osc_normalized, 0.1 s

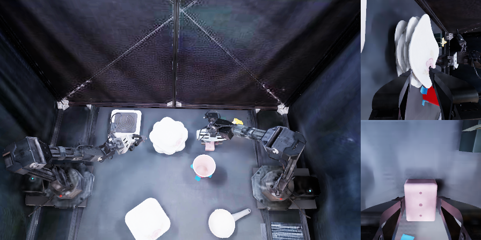R 218 -181 19, 0 1 -100, 0 -100 -1, 43. L 199 143 110, 50 -75 -44, 7 -47 88, 22. Camera -236 5 1243, 43 -3 -90, 1 -100 3

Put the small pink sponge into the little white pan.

[0.014, 0.002, -0.001, 0.000, 0.000, 0.000, 1.00, 0.016, -0.018, -0.051, -0.010, -0.004, 0.003, 0.26]
